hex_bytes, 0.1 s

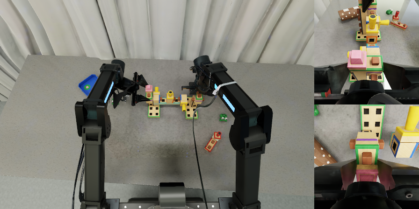R 176 787 437, -1 98 22, -100 -1 -1, 31. L -57 785 433, 76 65 -2, -2 0 -100, 63. Camera 936, -2 90 43, 100 2 0

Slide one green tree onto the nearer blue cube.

80880D81B7F08027FDFFF800800800800800800BA4
